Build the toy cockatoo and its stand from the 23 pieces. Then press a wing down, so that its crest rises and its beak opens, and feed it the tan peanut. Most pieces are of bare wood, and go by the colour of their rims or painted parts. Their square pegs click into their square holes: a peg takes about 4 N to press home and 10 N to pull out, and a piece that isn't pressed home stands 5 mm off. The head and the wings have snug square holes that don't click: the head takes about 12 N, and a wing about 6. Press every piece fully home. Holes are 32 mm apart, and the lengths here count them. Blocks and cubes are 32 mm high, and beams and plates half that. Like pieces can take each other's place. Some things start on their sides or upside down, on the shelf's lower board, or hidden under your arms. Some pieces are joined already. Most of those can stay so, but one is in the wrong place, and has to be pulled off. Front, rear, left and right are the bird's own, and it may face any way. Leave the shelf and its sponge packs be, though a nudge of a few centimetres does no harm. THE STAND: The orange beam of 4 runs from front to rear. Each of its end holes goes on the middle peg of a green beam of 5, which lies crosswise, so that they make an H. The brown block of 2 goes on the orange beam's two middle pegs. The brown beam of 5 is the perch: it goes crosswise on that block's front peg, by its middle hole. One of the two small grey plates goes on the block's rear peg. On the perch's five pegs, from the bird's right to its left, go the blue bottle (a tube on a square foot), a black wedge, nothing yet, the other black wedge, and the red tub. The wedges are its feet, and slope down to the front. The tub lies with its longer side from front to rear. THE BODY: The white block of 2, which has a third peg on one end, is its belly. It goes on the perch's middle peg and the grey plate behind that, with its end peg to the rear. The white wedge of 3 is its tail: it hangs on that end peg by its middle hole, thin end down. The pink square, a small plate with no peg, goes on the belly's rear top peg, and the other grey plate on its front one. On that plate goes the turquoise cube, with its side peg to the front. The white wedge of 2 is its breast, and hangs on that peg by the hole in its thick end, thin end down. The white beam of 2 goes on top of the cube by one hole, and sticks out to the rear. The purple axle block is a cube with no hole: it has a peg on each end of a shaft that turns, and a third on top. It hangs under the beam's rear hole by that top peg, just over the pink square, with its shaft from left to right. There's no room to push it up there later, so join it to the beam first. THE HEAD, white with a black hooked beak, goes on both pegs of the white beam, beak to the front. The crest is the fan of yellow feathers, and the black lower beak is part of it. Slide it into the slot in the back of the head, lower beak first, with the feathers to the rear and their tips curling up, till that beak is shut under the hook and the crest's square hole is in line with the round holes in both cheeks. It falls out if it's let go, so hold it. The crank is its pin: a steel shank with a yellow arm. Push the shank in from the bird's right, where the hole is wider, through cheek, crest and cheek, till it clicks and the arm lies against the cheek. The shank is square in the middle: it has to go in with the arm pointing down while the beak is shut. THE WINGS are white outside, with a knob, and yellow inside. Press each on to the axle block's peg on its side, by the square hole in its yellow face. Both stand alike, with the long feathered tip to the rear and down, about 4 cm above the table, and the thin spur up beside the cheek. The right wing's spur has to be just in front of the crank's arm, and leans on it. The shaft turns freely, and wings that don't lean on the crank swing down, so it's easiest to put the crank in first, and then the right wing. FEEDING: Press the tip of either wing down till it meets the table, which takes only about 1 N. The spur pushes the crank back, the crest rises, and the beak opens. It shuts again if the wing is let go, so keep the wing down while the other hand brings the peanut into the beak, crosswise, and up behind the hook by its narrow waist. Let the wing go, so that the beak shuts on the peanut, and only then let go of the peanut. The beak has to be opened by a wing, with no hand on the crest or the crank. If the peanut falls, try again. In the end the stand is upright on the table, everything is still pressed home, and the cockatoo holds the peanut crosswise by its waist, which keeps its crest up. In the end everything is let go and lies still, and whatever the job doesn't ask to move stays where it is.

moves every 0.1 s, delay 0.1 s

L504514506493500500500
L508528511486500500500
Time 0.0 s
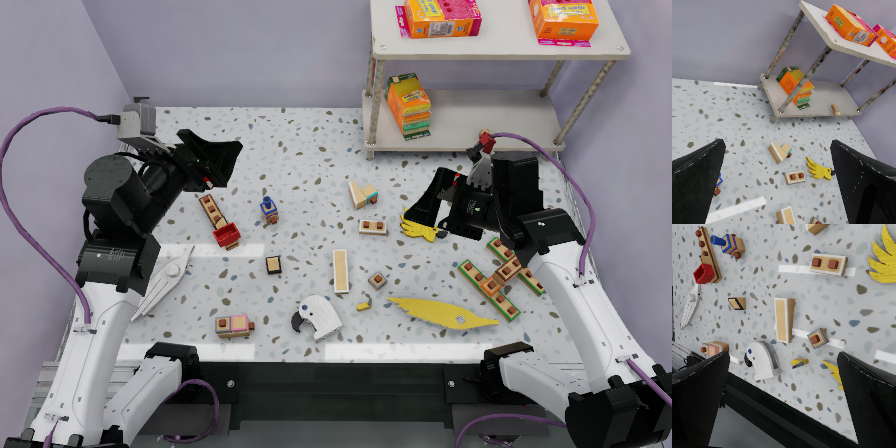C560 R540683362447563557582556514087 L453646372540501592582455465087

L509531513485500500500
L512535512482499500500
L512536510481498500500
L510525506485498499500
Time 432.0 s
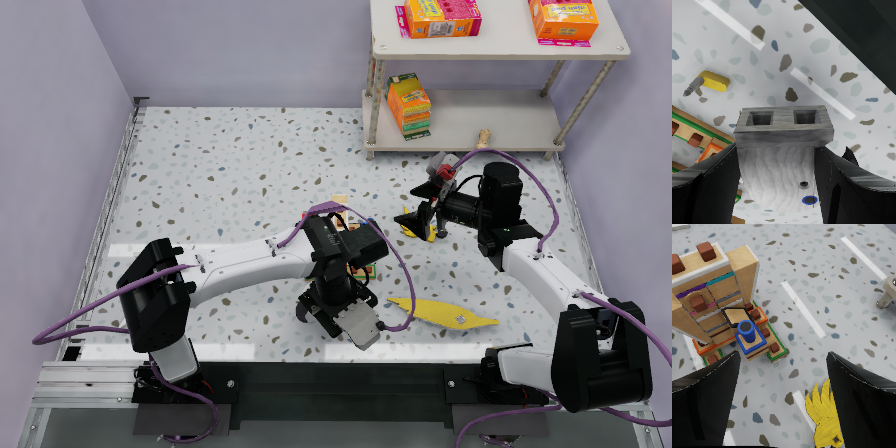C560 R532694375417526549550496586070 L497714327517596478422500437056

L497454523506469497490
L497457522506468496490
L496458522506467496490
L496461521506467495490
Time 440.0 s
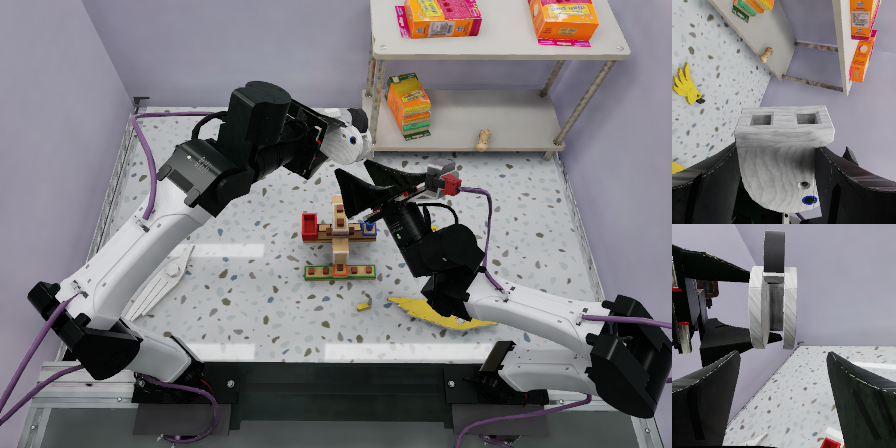C560 R507647365455463581568544558070 L499643376543548577535413534056

R500495499 L502503504
R499495499 L502503504
R500495499 L502503503
R500495500 L502503503
R500495500 L502503502
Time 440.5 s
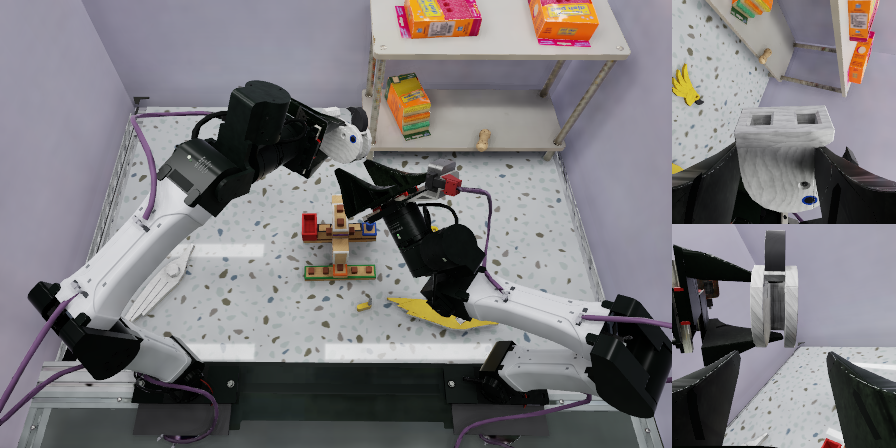C560 R507647365455462581568545558070 L499643376543547577535413534056

R500495500 L502503502
R500495500 L502503501
R500495500 L502503501
R498494502 L501502501
R497493504 L502502501
R497494504 L502503501
R497497504 L502503501
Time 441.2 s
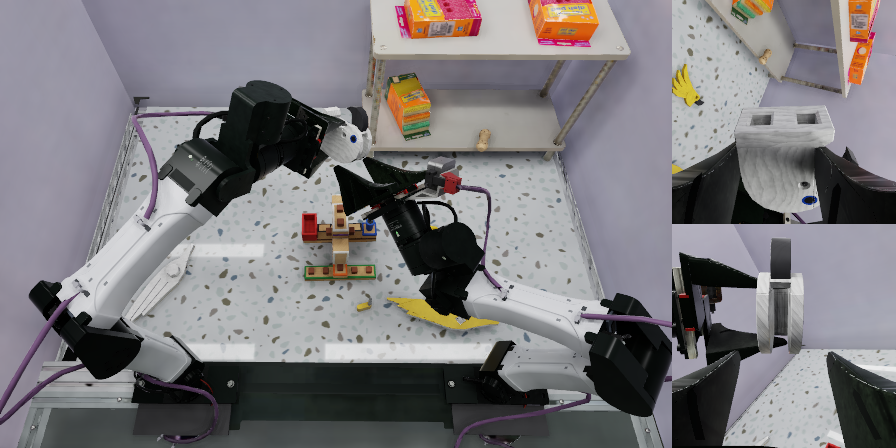C560 R506646366456462581568545558070 L499643376543547577535413534055

R498498504 L502503501
R499499504 L501503501
R500499503 L502503501
R502499503 L501503501
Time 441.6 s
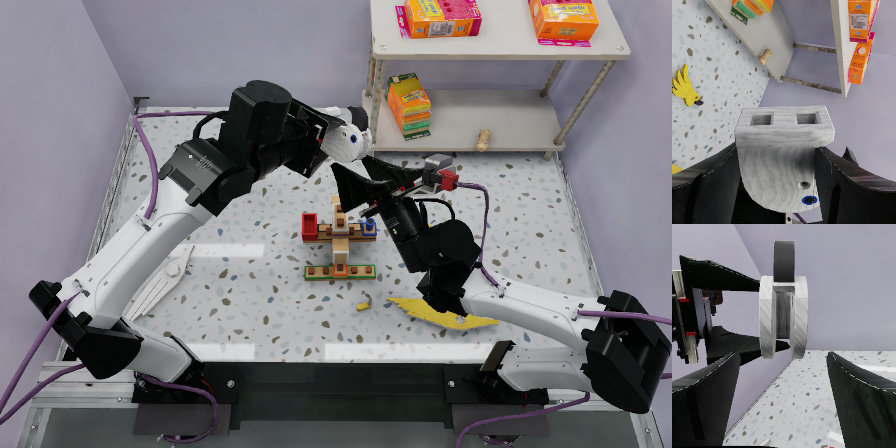C560 R506645366456461581568545558070 L499643376543547577535413534055

R502499502 L501503501
R502499502 L501502501
R501500502 L501502500
R502500502 L501502500
R502500502 L501502500
R502499502 L501502500
R502499502 L501502500
R502499502 L501502500
R502500502 L501502500
R502499502
R501500502
hold
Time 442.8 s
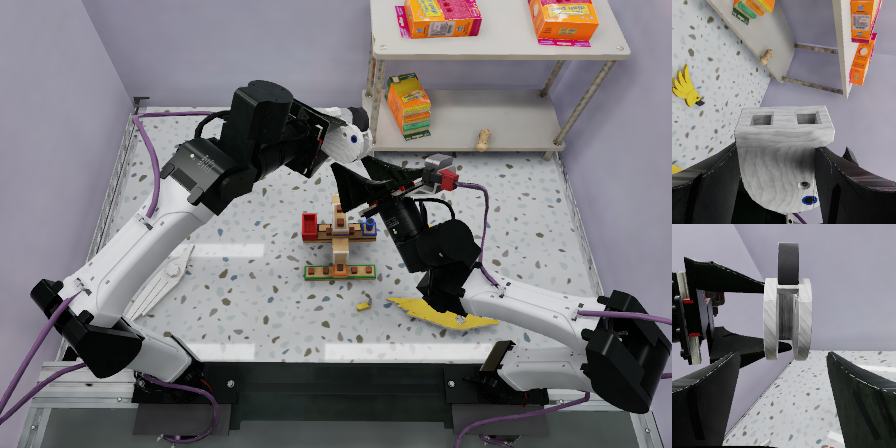C560 R506645366456461581568545558070 L499644377543548577535413535055

R501500502
R501499502
R501499502
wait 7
R498500505499500500483
R497498509498500500483
R494495515498500500487
